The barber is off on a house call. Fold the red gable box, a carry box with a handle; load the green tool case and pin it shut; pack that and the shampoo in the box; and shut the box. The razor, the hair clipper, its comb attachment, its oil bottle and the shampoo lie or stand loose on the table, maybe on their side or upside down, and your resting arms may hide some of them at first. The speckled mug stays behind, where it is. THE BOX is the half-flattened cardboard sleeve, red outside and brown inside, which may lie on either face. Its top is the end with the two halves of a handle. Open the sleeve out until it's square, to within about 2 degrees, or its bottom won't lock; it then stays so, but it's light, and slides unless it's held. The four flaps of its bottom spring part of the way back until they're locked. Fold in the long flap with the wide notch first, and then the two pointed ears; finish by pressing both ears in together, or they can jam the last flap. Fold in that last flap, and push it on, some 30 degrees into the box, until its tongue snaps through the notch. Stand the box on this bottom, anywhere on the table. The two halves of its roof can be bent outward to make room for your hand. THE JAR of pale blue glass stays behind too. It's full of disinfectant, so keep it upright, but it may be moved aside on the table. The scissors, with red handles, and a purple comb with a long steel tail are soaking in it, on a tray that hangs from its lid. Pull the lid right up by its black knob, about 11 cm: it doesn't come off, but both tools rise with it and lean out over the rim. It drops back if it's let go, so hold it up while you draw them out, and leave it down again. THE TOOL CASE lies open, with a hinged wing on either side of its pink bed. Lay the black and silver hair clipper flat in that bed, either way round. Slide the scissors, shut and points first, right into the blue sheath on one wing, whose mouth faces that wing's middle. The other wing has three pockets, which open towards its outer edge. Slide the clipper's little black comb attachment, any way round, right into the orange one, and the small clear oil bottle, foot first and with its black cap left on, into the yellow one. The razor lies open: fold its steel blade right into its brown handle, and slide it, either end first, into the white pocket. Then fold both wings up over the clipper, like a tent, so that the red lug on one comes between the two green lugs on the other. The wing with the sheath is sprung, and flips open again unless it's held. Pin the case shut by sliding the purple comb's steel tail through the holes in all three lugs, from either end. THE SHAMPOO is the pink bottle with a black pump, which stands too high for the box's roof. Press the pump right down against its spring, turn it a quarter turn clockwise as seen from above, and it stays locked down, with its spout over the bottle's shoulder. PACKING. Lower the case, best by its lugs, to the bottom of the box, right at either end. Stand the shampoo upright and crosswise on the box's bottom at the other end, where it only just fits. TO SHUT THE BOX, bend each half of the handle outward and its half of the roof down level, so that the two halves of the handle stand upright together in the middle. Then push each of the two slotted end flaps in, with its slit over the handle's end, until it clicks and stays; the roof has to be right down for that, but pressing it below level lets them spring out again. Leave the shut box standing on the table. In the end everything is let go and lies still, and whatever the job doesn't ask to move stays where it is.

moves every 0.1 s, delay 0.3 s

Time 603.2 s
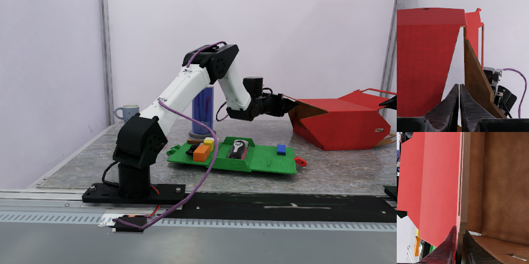C515 R641537481435523573538592505003 L588543515581498559500400496000

L518531492494502503500
L517531489494503503500
L517532488494503503500
L517532488494503503500
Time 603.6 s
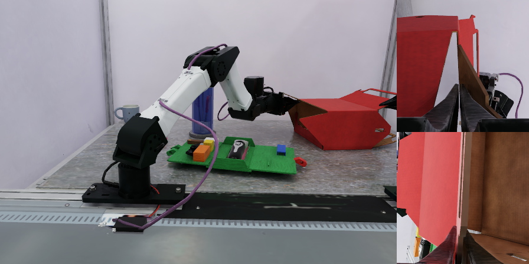C515 R641537481435523573538592505003 L589542516580496560499400495000

L517532488494503503500
L516531488495504504500
L515530487495504504500
L510527491495503504500
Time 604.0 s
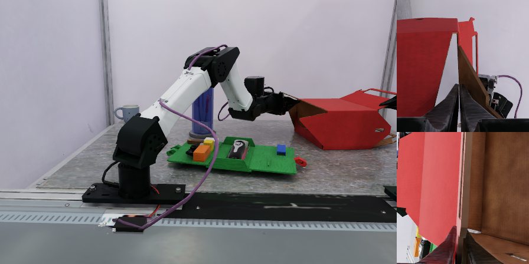C515 R641537481435523573538592505003 L589542517579496561498400496000

R498500501 L500525497495501504500
R498500501 L494524502495500505500
R498500501 L493524504495500504500
R498500501 L493523504495500504500
